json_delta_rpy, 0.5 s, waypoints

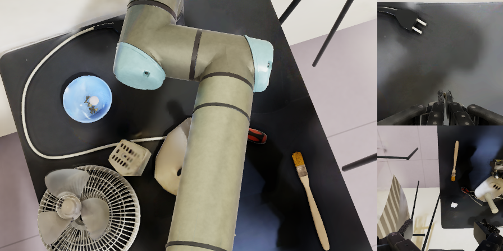R 379 -288 430, 48 -1 -88, -1 100 -1, 88. L 778 -4 73, -5 0 -100, 5 -100 0, 5. Camera 436 41 968, 21 -6 -98, -26 -97 0

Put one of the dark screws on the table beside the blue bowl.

{"left": {"position": {"x": -0.4, "y": -23.6, "z": -49.3}, "rotation": {"roll": -1.2, "pitch": 0.6, "yaw": -20.3}, "grip": 0.00}}
